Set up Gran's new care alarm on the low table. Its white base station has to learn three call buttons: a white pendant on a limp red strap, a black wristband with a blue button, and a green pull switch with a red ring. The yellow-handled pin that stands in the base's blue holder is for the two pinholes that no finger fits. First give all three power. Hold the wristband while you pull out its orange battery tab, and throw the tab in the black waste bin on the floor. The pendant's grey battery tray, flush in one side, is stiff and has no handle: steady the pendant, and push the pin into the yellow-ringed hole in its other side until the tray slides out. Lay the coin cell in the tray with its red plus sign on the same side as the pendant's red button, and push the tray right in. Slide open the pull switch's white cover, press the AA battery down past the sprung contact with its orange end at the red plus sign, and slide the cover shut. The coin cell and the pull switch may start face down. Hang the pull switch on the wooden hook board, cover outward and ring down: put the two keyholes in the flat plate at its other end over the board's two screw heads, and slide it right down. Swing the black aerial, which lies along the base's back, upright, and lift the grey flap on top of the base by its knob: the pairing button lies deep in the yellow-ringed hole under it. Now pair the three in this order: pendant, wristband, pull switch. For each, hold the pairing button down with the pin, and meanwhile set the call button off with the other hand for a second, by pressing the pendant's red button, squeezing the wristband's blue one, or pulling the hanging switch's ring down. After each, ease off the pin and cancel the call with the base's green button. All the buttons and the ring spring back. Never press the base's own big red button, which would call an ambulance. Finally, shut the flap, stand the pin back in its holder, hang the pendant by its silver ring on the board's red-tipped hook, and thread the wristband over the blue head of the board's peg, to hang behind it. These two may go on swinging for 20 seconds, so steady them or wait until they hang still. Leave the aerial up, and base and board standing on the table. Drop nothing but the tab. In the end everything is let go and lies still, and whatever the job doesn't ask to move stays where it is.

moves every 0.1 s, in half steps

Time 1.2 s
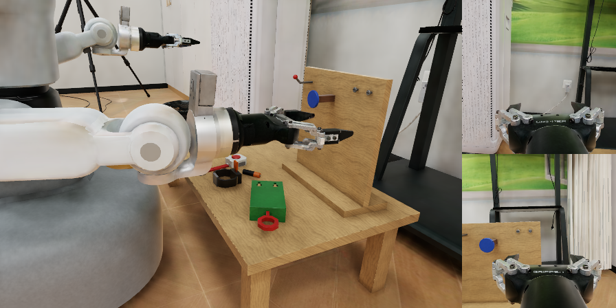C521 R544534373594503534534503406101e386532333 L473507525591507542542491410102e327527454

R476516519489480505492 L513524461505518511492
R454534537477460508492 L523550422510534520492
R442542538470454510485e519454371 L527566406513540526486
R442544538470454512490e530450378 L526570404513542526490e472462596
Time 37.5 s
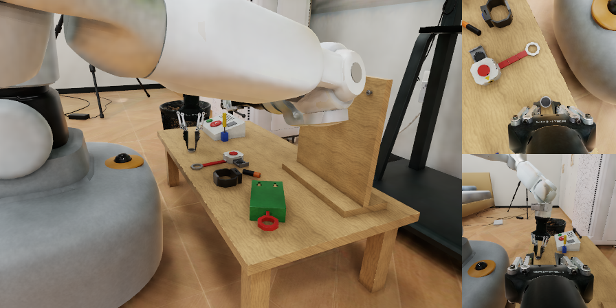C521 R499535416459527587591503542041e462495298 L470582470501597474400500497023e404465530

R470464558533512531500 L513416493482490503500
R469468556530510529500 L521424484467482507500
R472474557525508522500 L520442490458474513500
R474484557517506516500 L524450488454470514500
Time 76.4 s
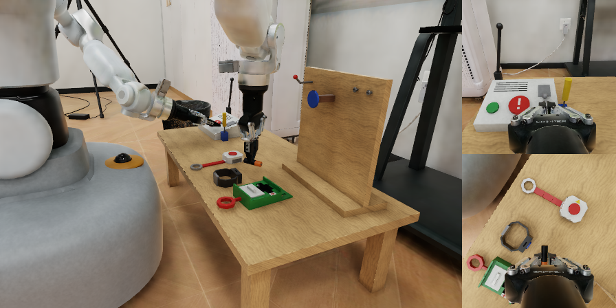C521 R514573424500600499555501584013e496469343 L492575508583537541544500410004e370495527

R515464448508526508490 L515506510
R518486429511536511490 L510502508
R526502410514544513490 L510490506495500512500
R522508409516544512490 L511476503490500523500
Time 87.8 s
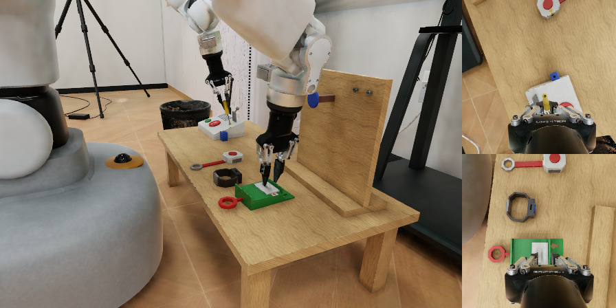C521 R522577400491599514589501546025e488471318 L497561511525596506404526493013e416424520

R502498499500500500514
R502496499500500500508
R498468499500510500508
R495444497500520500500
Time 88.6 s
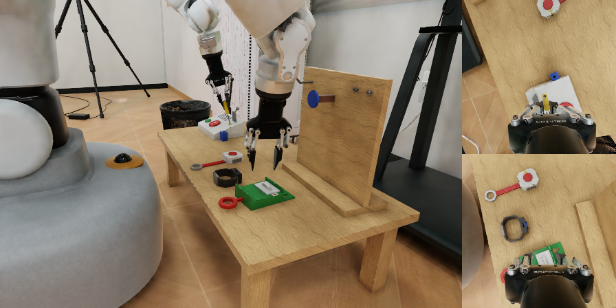C521 R518570405496597522600502508050e488459315 L497561511525596506404526493013e416424520

R490506447491608496519e517348535
R488510433487622499513e503406510
R483514428486630502518e494450493
R473516429486632504512e493480487
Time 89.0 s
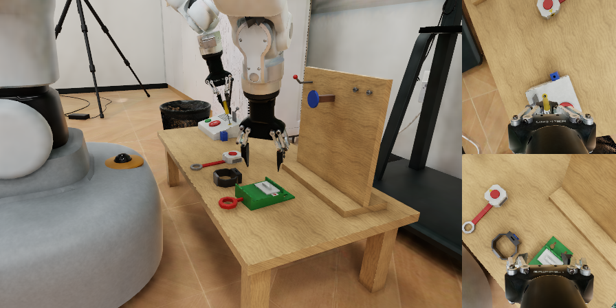C521 R518569405507597523593502464068e490447317 L497561511525596506404526493013e416424520

R461516432489632505518e494500487
R452516436489628507512
R454514450490586509508
R462510473494536508500
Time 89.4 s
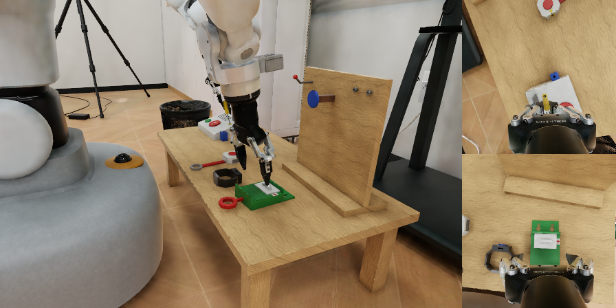C521 R513572397517598510548501412085e489448315 L497561511525596506404526493013e416424520

R487502497501506502500
hold
hold
hold
hold
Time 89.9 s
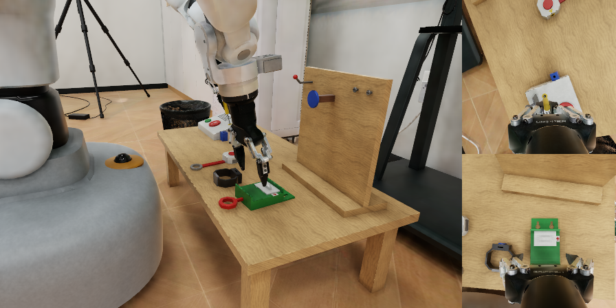C521 R513572397517598510546501411085e489448315 L497561511525596506404526493013e416424520

hold
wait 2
R520524507
R541550514
R537554507
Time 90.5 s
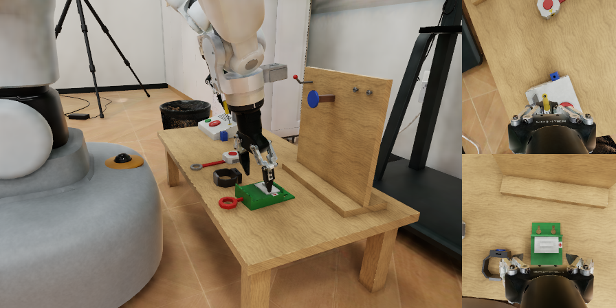C521 R516577399516598511547502412086e491451318 L497561511525596506404526493013e416424520

R521544501
R508532500498502501490
R506524498498502501490
R504512499498500501472
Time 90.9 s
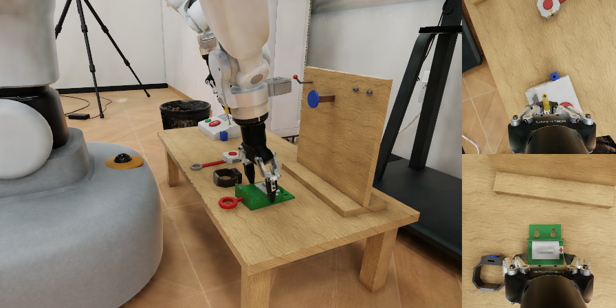C521 R518582400516598510546502411078e492454322 L497561511525596506404526493013e416424520

R504504499500500500477
R502502499500500500485
R502502499500500500486
R502502499499500498486
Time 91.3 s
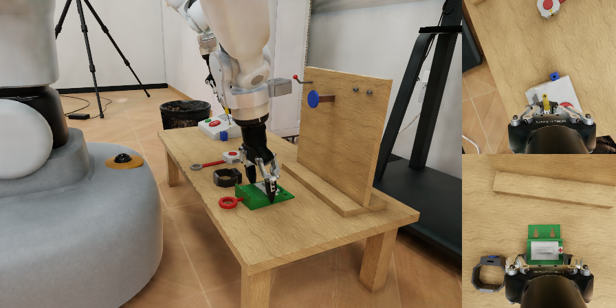C521 R518583400516598510546501411070e492454322 L497561511525596506404526493013e416424520

R502502499500500500486
hold
hold
hold
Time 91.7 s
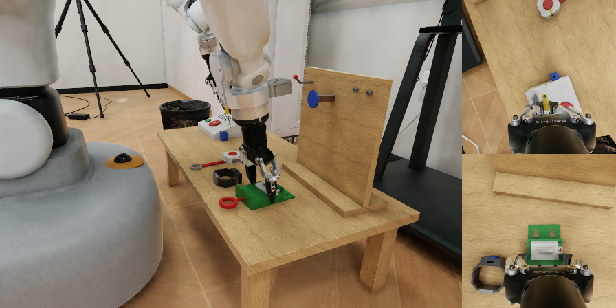C521 R519583400516598510546502411070e492453321 L497561511525596506404526493013e416424520

hold
R499466498
R501430498499500498490
R514416498509498485490
R522424498516496475490
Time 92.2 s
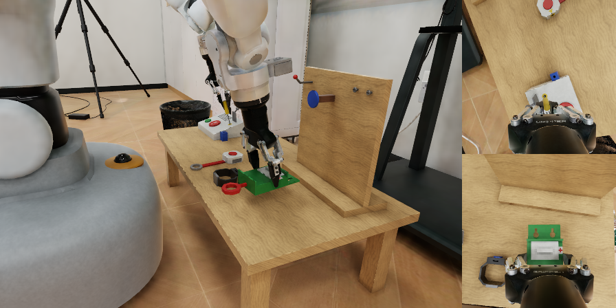C521 R521572399523596513547501412070e489449315 L497561511525596506404526493013e416424520

R523444486520496468490
R526454483525496460490
R525462477526496458490e437522411
R521464476527494460490e435526418
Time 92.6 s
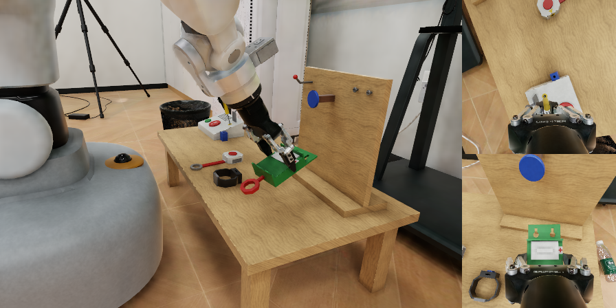C521 R528562395549581531551501414070e479450299 L497561511525596506404526493013e416424520

R521466476529496459490
R526466474529496459490
R523472471525496460490
R527470470524496458490
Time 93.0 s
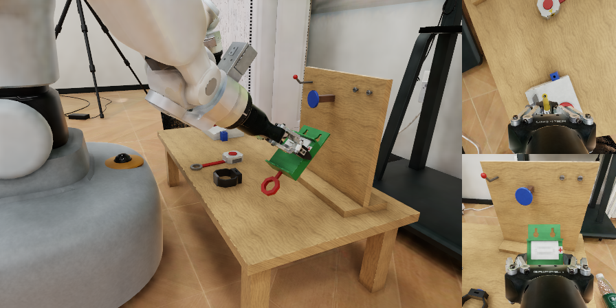C521 R534553392570554548555502417070e470454290 L497561511525596506404526493013e416424520

R532472473524500458490
R536476472523502461490
R542480485520506459490e514558521
R547482492520512458490e519576534
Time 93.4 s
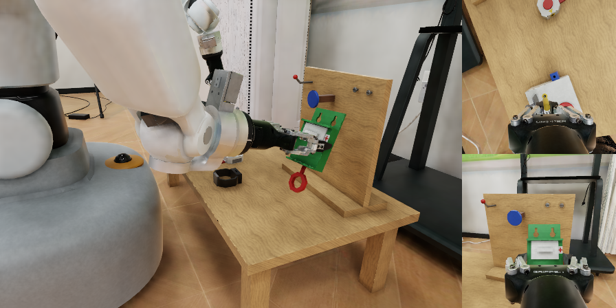C521 R542547388583521552554499416070e470463292 L497561511525596506404526493013e416424520

R549488506523520461490
R551492513521524461490
R554490510523528461490
R559490505523530461490
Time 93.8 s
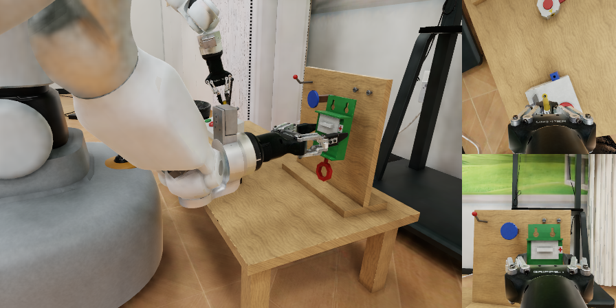C521 R552543394590488542542498409070e466488298 L497561511525596506404526493013e416424520

R541498491515522477490
R521508478507514494490
R508502483
R503496497
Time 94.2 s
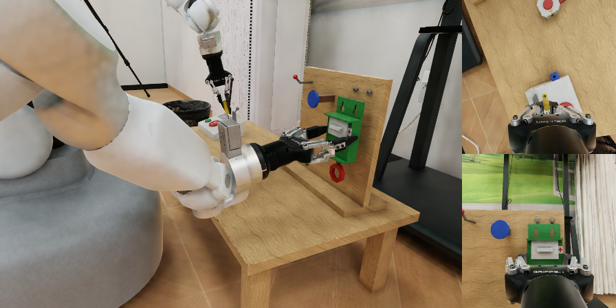C521 R556544392592481534535499406070e459501302 L497561511525596506404526493013e416424520

R502494501
R502494501
R502496501
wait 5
R504482499
R508464498
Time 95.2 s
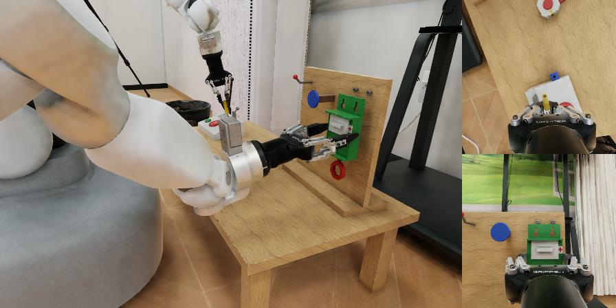C521 R556543392592481534535499406070e460501302 L497561511525596506404526493013e416424520

R510456499
R509458502e481502484
R505474503e475514490
R505492497
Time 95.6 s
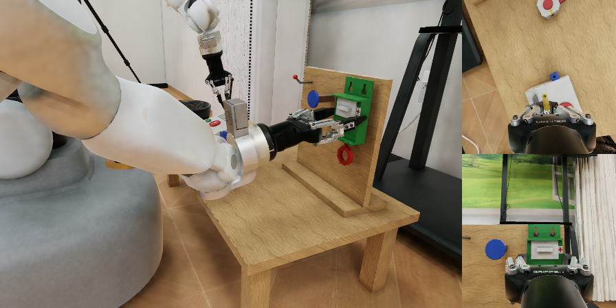C521 R558535392592480534535500406070e457500299 L497561511525596506404526493013e416424520

R502504499
R503504503
R504502501e488514503
R502502501e488514501
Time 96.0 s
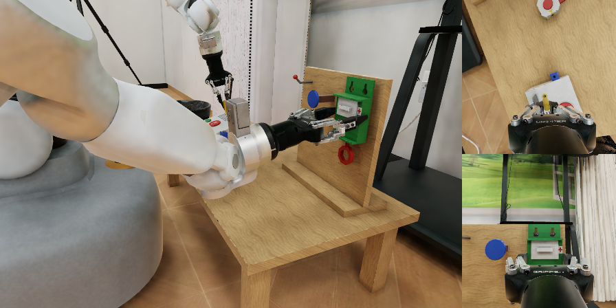C521 R559534393592480534535500406070e456501299 L497561511525596506404526493013e416424520

R499504496
R498506499
R498504501
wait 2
R501500502
R502500501
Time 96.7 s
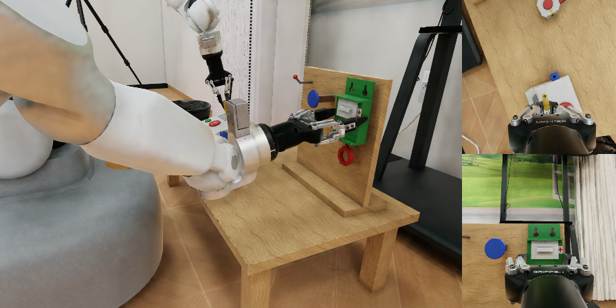C521 R559535392592481534535500406070e455502299 L497561511525596506404526493013e416424520

R505500503
R507498502e485520506
R509498502e481522505
R507500496
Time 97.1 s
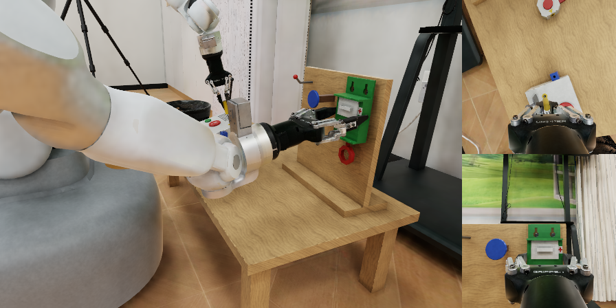C521 R560535394592480535535500406070e453504299 L497561511525596506404526493013e416424520

R508500498
R510500497
R510500499e486518508
R510500499e482522509
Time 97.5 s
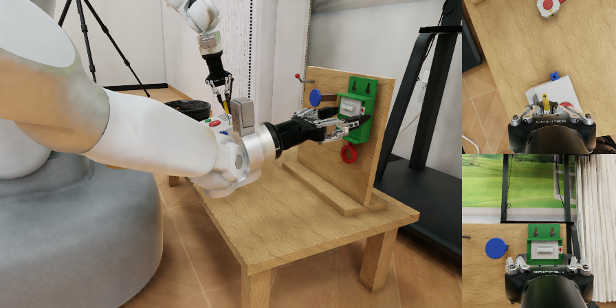C521 R561535394592480535535500406070e452506300 L497561511525596506404526493013e416424520

R507500496
R505502495
R503502497
R503502497
R503502497
R503502497
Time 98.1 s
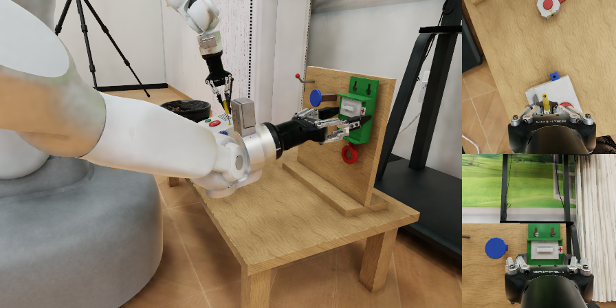C521 R561535394592480534535500406070e451507300 L497561511525596506404526493013e416424520

hold
hold
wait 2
R502498501
R506498500501500502490
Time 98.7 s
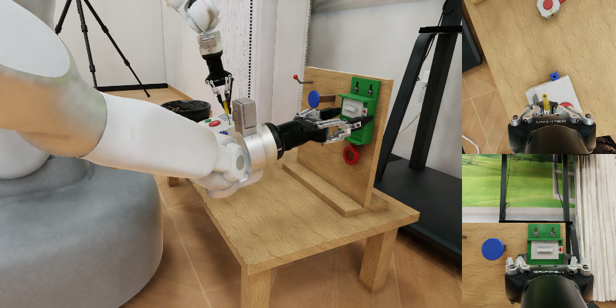C521 R562535393592481534535500406070e451507301 L497561511525596506404526493013e416424520

R504504501
R502508501
R502512499e479520508
R499514498e473526509
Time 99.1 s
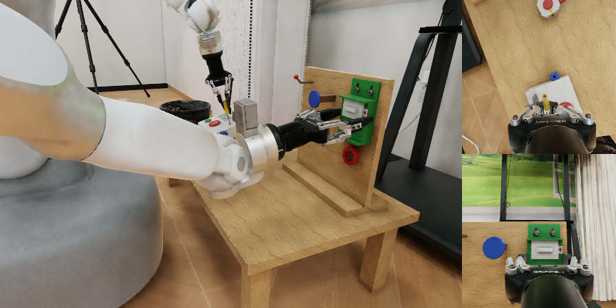C521 R562536394592481534535500406070e449509302 L497561511525596506404526493013e416424520

R500516494
R500520494
R499514498
R499506498e491510504
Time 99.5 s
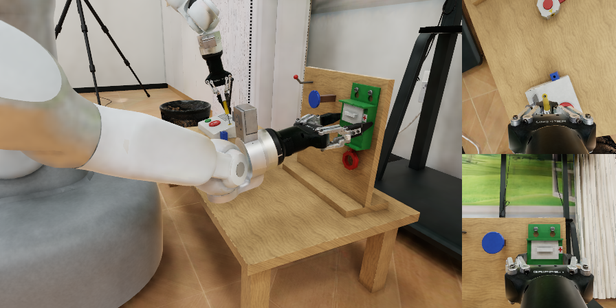C521 R562538394592481534535500406070e447511303 L497561511525596506404526493013e416424520

R498504499e490508503
hold
hold
hold
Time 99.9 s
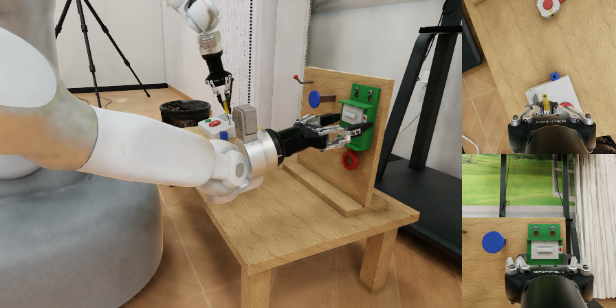C521 R562538394592481534535500406070e446512303 L497561511525596506404526493013e416424520

R500502500499500498515
R500502500499500498515
R500502500500500500513
hold
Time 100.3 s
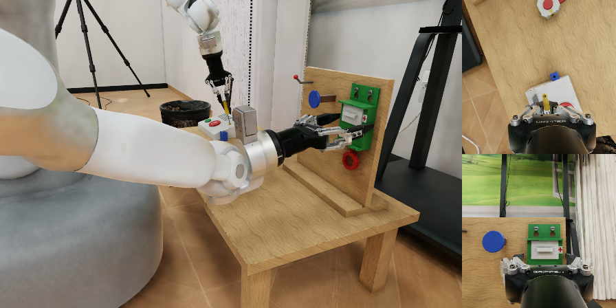C521 R562538394592481534535500406083e446512303 L497561511525596506404526493013e416424520

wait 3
R495500497
R488500495
R454502483
R422500473e441498464
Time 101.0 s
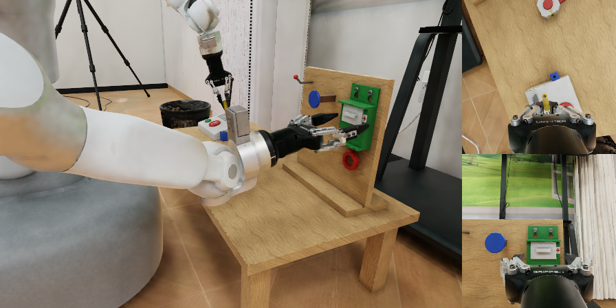C521 R557538391592480534534499406084e444511300 L497561511525596506404526493013e416424520

R408514489493492506500e438486452
R412522505487486512500
R427528538474474517486
R438536564464466522486
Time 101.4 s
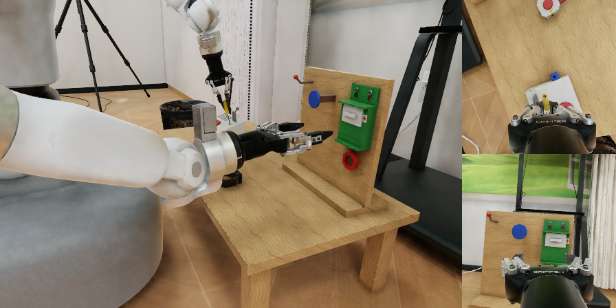C521 R541544394588495547547490412077e438504291 L497561511525596506404526493013e416424520

R443536573463464524480e514450465
R445532575463464524487e519458476
R447530574463466524482
R449528573463464524488
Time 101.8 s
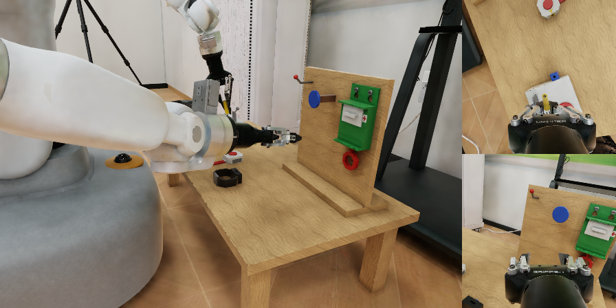C521 R530553408571528564570479432055e442496286 L497561511525596506404526493013e416424520

R448526576465464524482
R452526575464464522488
R452526577465464524482
R455526578465466524488
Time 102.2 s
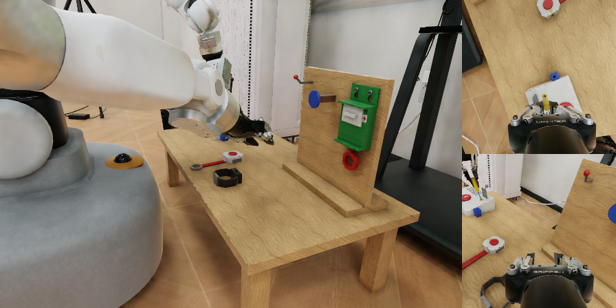C521 R520561419549555568587478455038e450494289 L497561511525596506404526493013e416424520

R455524578464466522482
R456528578464466522488
R460528577465466524482
R460530577465466524488
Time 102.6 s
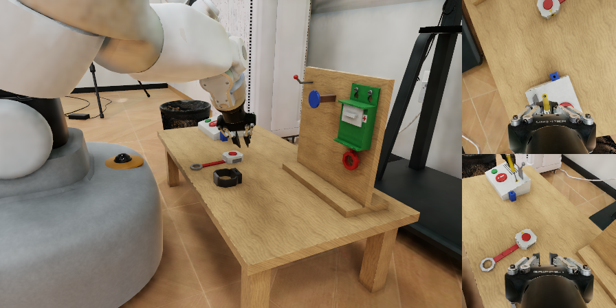C521 R507568436516580558598491485015e470493309 L497561511525596506404526493013e416424520

R467532569460462519482
R467540563455460518488e649340686
R493524535469474508495e586390630
R524506506486492495500
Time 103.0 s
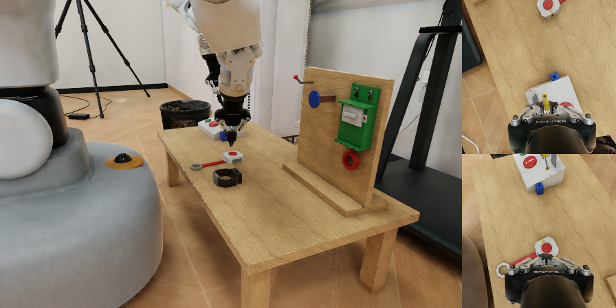C521 R501572447496591542600501506000e493472334 L497561511525596506404526493013e416424520

R518506489
R501504496
hold
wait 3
R499508513 L502506501
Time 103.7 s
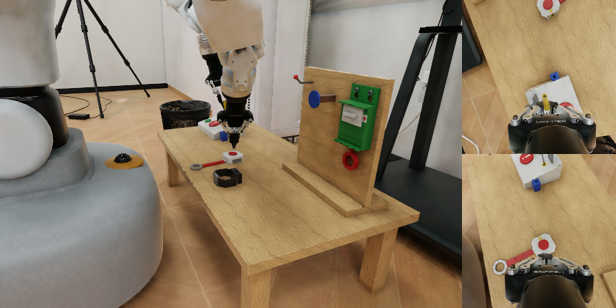C521 R502573447497591541600501506000e494471335 L497561511525596506404526493013e416424520

R497514528 L504512501
R495518535e512490544 L504518501
R497516534e513482548 L504518501
R505518517 L504510499
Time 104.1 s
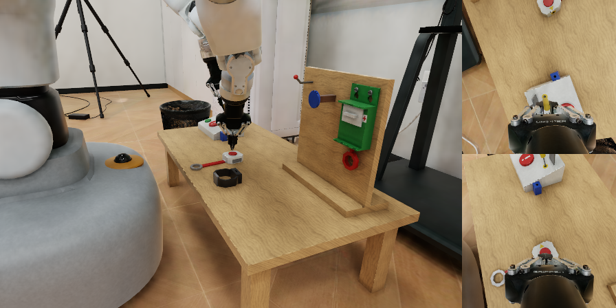C521 R501576452496591541600502505000e495470341 L498564511525596506404526493013e417426520

R504518507 L502504499
R502522501e506484521 L502504499
R501522502e509478527 L502504499
R504512499 L502504499
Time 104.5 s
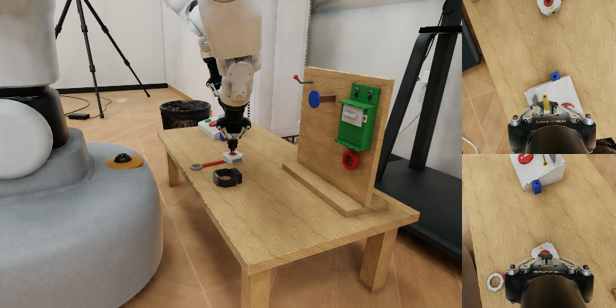C521 R501579454496591541600501505000e496468345 L498564511525597506404526493013e418426520

R503508495 L502504499
R503506495 L502504499
R503506495 L501504498
R503506495 L501504498
R503506495 L502504499
R503506495 L501504498
R503506495 L502504499
R503506495 L502504499
R503506495 L502504499
R503506495 L501504498
R503506495 L502504499
R503506495 L502504499
R503506495 L501504498
R503506495 L501504498
R503506495 L502504499
R503506495 L501504498
R503506495 L501504498
R503506495 L502504499
R503506495 L502504499
R503506495 L502504499
R503506495 L502504499
R503494495 L502504499
R503482495 L501504498
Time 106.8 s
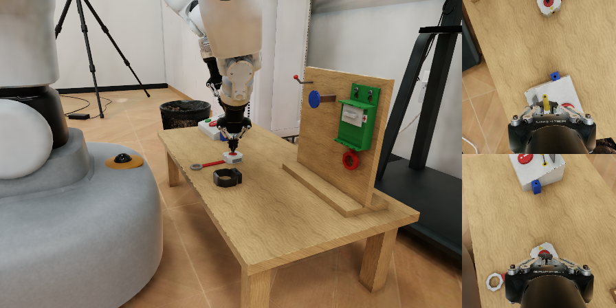C521 R501579453497591541600501506000e497466345 L498564511525597506404526493013e417426520

R500452494e508448498 L499500498
R501428496e509428494 L499494498
R509440464499488496514 L498490499
R511470431495480497509 L497486497
